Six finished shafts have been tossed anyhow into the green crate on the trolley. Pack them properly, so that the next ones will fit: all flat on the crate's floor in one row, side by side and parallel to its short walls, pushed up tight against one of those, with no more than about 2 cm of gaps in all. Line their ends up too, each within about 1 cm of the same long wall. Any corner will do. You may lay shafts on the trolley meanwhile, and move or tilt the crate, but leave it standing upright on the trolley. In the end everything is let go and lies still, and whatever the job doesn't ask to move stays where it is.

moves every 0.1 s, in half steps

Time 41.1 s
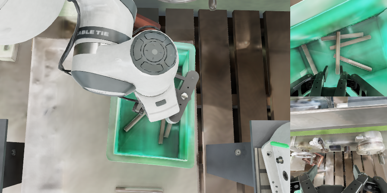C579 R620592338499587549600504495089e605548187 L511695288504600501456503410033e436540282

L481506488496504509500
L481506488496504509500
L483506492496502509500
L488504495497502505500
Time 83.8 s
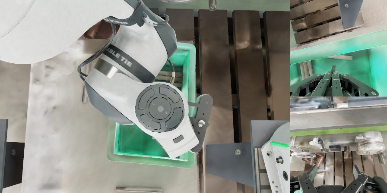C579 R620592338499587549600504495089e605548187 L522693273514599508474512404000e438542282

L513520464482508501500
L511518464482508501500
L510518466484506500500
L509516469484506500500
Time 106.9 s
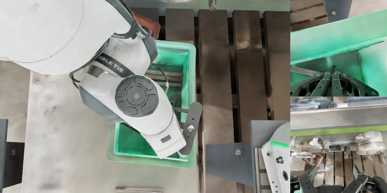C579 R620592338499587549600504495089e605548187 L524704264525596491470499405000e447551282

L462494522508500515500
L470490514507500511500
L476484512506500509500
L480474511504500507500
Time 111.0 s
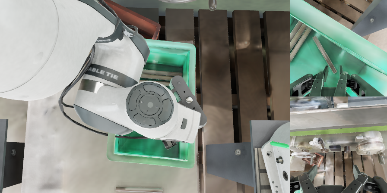C579 R620592338499587549600504495089e605548187 L518698267514599500550493413033e443542272

L488488509499444502500
L488488509499442502500
L488488509499442502500
L488488509499446502500
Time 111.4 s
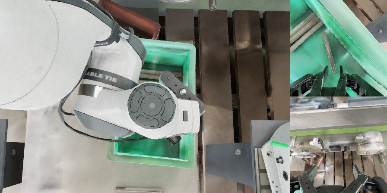C579 R620592338499587549600504495089e605548187 L518697267513599501569492428033e443541270

L488488509499450502500
L490488509500460500500
L490488509500468500500
L491488506502478500500
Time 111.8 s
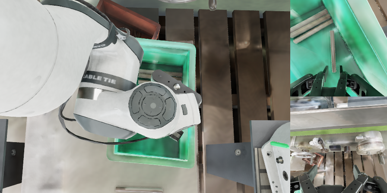C579 R620592338499587549600504495089e605548187 L517697268512599501582491444033e443541268

L493488506502486500500
L493490506502490500500
L495490505502494500500
L495490505502494500500
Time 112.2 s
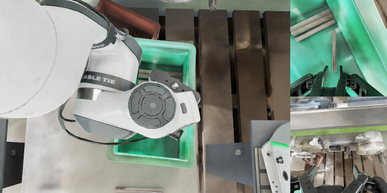C579 R620592338499587549600504495089e605548187 L517697268512599502584491447033e443541268

L495490505
L497492503
L498494500
hold
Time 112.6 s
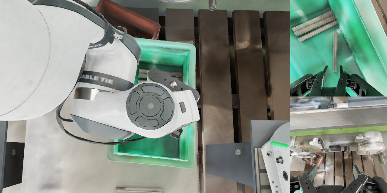C579 R620592338499587549600504495089e605548187 L516696268512599503585491448033e442539267

hold
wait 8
L505516497
L509528494
L513532493
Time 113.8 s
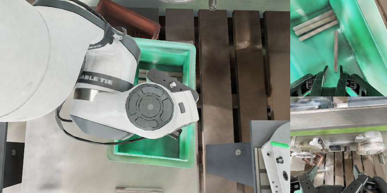C579 R620592338499587549600504495089e605548187 L516697268511599503585492448033e442540266

L515538492
L519536495
L520534497
L520532499
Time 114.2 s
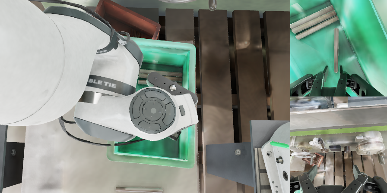C579 R620592338499587549600504495089e605548187 L516700268509600503585494448033e445542266

L520530499
L516528500
L510524499500502494500
L510520499500502494500
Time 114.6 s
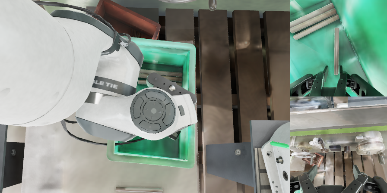C579 R620592338499587549600504495089e605548187 L515703268509600503586494449033e447544266

L512514499500502494500
L514512497499502494500
L514510497499502494500
L514508497499502494500
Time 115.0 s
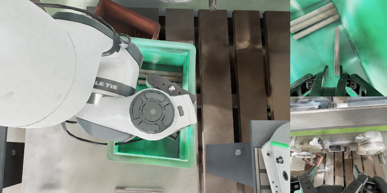C579 R620592338499587549600504495089e605548187 L515703268509600504585494448033e447544265

L514508497499502494500
L512508499
L508508500
L507506502
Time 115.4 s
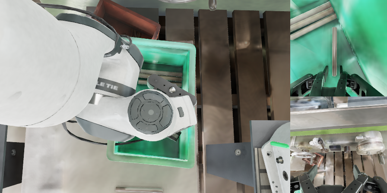C579 R620592338499587549600504495089e605548187 L517704267512599503585492448033e448545266

L503502503
hold
hold
hold
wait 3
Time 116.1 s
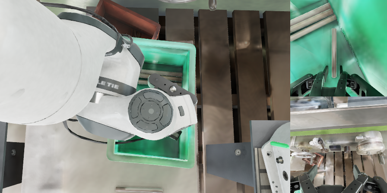C579 R620592338499587549600504495089e605548187 L517704268512599503585491448033e448545266

L498500499500500500467
L498500499500500500467
L492488500500500500470
L488482501500500500479
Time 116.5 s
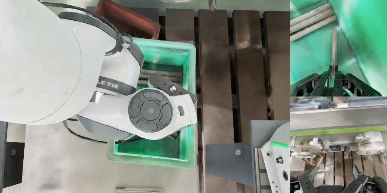C579 R620592338499587549600504495089e605548187 L517704268512599503585491448011e448545266

L488468501500500500488
L488456501500500500489
L483448504500508502489
L474444511503518503490
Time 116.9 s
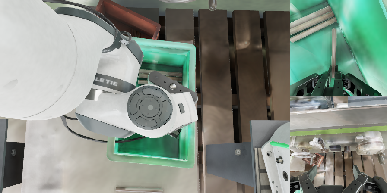C579 R620592338499587549600504495089e605548187 L518702269513599502585490448011e447544268

L462440520504532507490
L452438529506542509490
L449438534507548511490
L448442538507550511490
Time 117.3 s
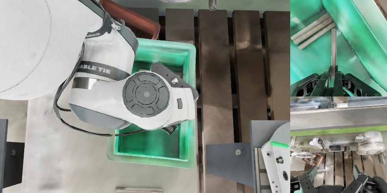C579 R620592338499587549600504495089e605548187 L515698272512599502576492436011e442541271

L451450535505552511490
L455458534505554511490
L460468531505554511490
L464474530507556511490
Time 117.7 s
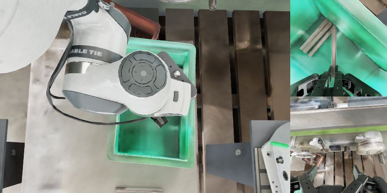C579 R620592338499587549600504495089e605548187 L511694278509600501557496418011e436538276

L466482529507556511490
L468486529506556509490
L473488532506556507490
L475492533505556505490
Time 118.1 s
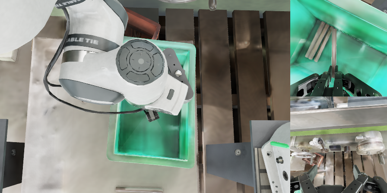C579 R620592338499587549600504495089e605548187 L508693283507600501535499406011e434538280

L481498532505554503490
L486502526502550501490
L490504517500542502490
L497504511500536500490
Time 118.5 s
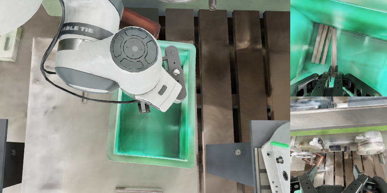C579 R620592338499587549600504495089e605548187 L506694288507600501514500401011e432538283

L502504510500532500490
L509504510500530498490
L510502506500524498490
L506502509500522498490
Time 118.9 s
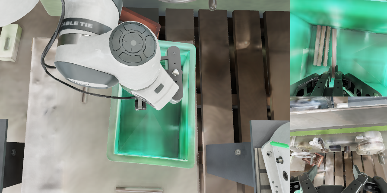C579 R620592338499587549600504495089e605548187 L506695290507600501503501400011e432539286

L504502509500522498490
L503500505500518498490
L504498501500514498490
L503496497500510498490
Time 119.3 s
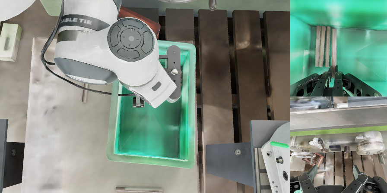C579 R620592338499587549600504495089e605548187 L506696292508600500498501400011e432540287

L505494495500508498490
L505494495500508498490
L503494495500508498490
L503496497
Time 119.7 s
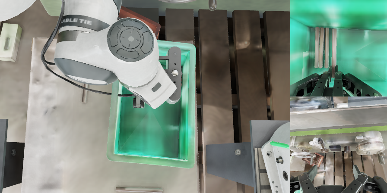C579 R620592338499587549600504495089e605548187 L506696291509600500495501400011e432540287

L500496498
hold
hold
hold
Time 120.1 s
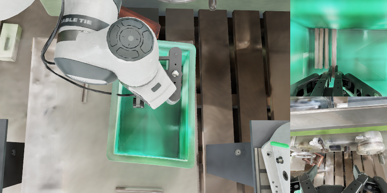C579 R620592338499587549600504495089e605548187 L507696291509600500493500400011e432540287

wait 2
L505510497
L514518497
L517524496
L520528497
L523530500
L521530503
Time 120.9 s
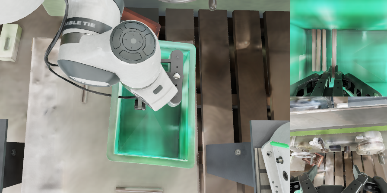C579 R620592338499587549600504495089e605548187 L508698290509600499493499400011e433542288

L520526505
L516524506
L514524507
L508522508
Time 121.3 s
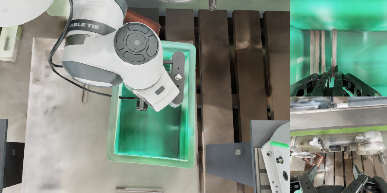C579 R620592338499587549600504495089e605548187 L509700290509600498493499400011e435544289

L506522509
L506518509
L506514507
L508512506
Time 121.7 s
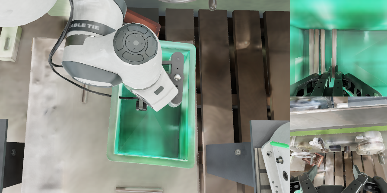C579 R620592338499587549600504495089e605548187 L509701290509600498492499400011e436544289

L508510506
L508510506
L508510506
L507508504
L507506502
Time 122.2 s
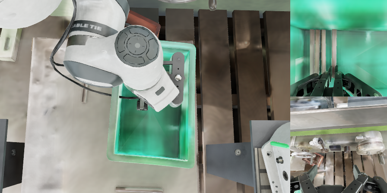C579 R620592338499587549600504495089e605548187 L509702291509600500493500400011e437545289

L504504501
L503500503
L502498501
L502498501
L502496501
L502496501
L502496501
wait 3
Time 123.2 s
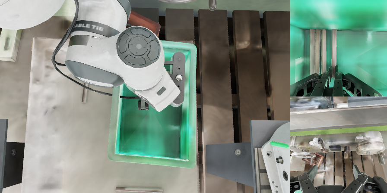C579 R620592338499587549600504495089e605548187 L510703291509600500494500400011e438546289

hold
hold
L498498499499500502514
L496498499499500502509
L492494500499500502509
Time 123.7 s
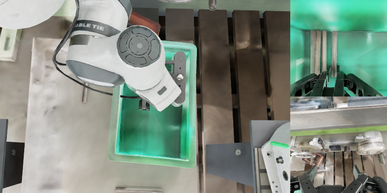C579 R620592338499587549600504495089e605548187 L511702291510600500494500400019e437545289

L482490501
L477486500
L475480500
L471458499500496506513
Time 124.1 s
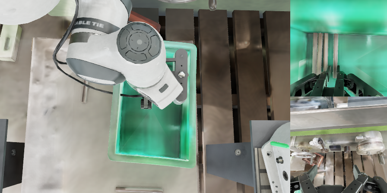C579 R620592338499587549600504495089e605548187 L512700292511599499495500400021e436544289

L462440497500492508513
L454412497498486509510
L446390497499482511500
L436378500497480511500
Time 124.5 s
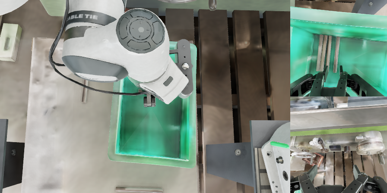C579 R620592338499587549600504495089e605548187 L512689292511599498504498400033e429538287

L430374501499480511500
L426374500499480511500
L423378499499480511500
L419406498499472511500
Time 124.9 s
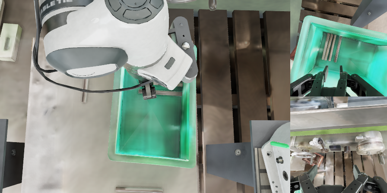C579 R620592338499587549600504495089e605548187 L509673292510599497515495401033e418528278

L417434499499466511500
L415456499499460511500
L419466498496458509500
L423468497496454507500
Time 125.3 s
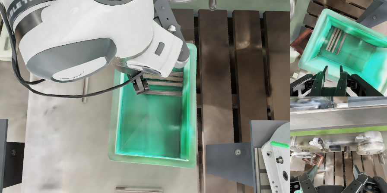C579 R620592338499587549600504495089e605548187 L500663293508600497536494407033e410522263

L425464499495452505500
L423468497495450505500
L421472498495450505500
L427488498497450505500
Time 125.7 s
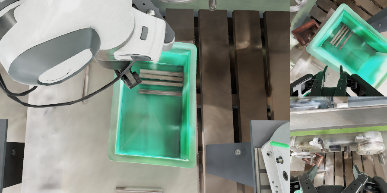C579 R620592338499587549600504495089e605548187 L493659293509600496557492418033e406520253

L437500496497450503500
L438518493497450503500
L437530496494450501500
L437542497496448501500
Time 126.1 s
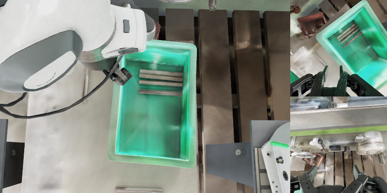C579 R620592338499587549600504495089e605548187 L487660293508600496572491431033e404520248

L438550501498448500500
L441550503498448500500
L443550502498450500500
L444550500498450499500
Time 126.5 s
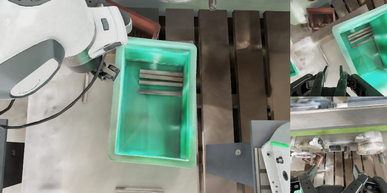C579 R620592338499587549600504495089e605548187 L479666294508600498587492451033e404520248

L446550497498450500500
L451568496498456500500
L457584494499464502500
L469580493497474503500
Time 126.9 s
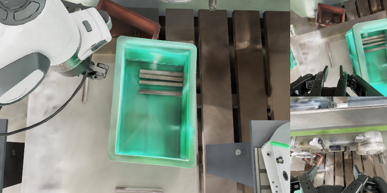C579 R620592338499587549600504495089e605548187 L472674296507600502596494472033e406520254

L477590489493476504500
L484588487493476504500
L485586489493478504500e544540631
L490584486493478504500e553544608
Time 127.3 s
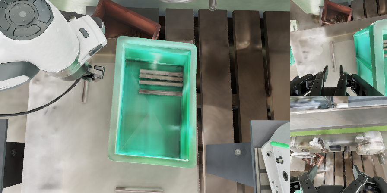C579 R620592338499587549600504495089e605548187 L469684296505600503598495481033e410523270

L496576485491482506500
L501562487493484506500
L502548491495488505500
L501538496497490505500
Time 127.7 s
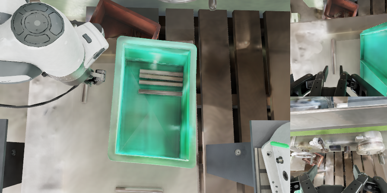C579 R620592338499587549600504495089e605548187 L468692295503600500599497488033e415528279

L497532497499492504500
L495530497499494504500
L491528498499494502500
L491528498499494502500
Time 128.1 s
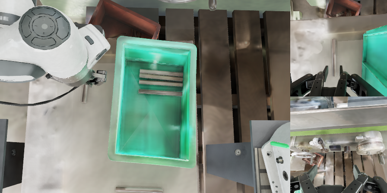C579 R620592338499587549600504495089e605548187 L468695295501600500600499492033e419530281

L491524498
L493518496
L497514495
L497510495
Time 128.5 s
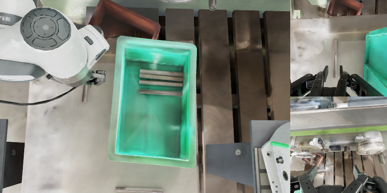C579 R620592338499587549600504495089e605548187 L467697295500600500600500494033e420531282

L497508497
L497508497
L497508497
L497506497
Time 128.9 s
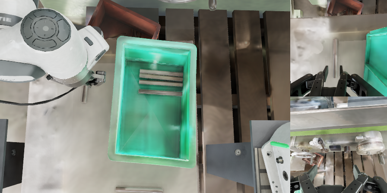C579 R620592338499587549600504495089e605548187 L467697295500600500600500494033e421531282

L500504498
hold
hold
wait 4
L504512501500498500500
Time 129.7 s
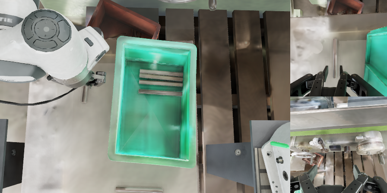C579 R620592338499587549600504495089e605548187 L467698295500600500600500494033e422532282

L509522502
L511526501500496500500
L508532500
L506530500
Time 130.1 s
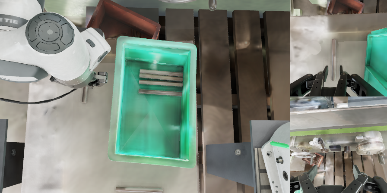C579 R620592338499587549600504495089e605548187 L468701295500600500600500495033e425534283

L504528501
L502524501
L502522501
L498518500
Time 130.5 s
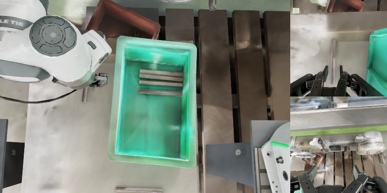C579 R620592338499587549600504495089e605548187 L468704295500600500600500496033e429536284

L494516500
L494510500
L496506499
hold
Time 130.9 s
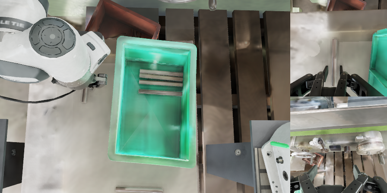C579 R620592338499587549600504495089e605548187 L467705295500600500600500496033e430537284

hold
hold
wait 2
L498500500500498500467
L498500500500498500467
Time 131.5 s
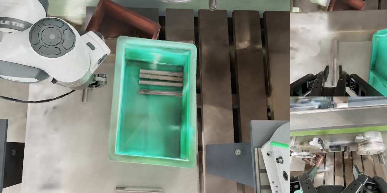C579 R620592338499587549600504495089e605548187 L467705295500600500600500496030e430537284

L498500500500500500470
L500500498500500500479
L500500498500500500488
L500500498500500500489
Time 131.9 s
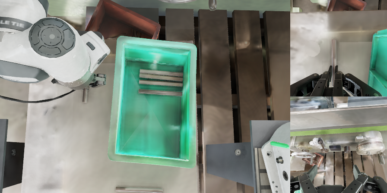C579 R620592338499587549600504495089e605548187 L467706295500600500600500496011e430537284

L500500498500500500489
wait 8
L494492500
L490484501
L490472501
L490460501
L494436501500506500490
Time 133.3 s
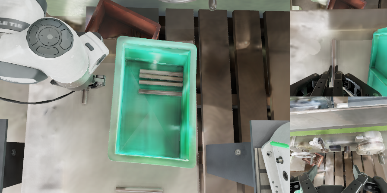C579 R620592338499587549600504495089e605548187 L467705294501600499600499497011e430537284

L495414505502512500490
L496386509504518499490
L495366512506524500490
L492356510509528502490
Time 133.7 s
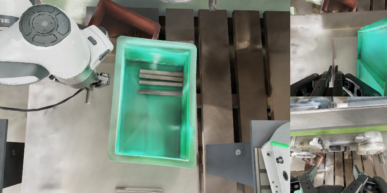C579 R620592338499587549600504495089e605548187 L472694292505600497600495492011e418530282

L488354509509532504490
L489356507510534506490e425442265
L495356503510536508490e429460264
L512378497510544506490e445476316
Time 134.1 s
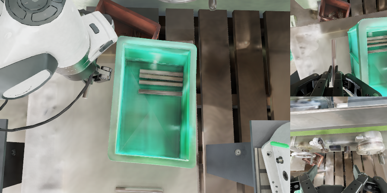C579 R620592338499587549600504495089e605548187 L474675293504600498597495478011e407521259

L528404495507550504490
L539428490505554503490
L545442484499554504490
L547448482495552505490
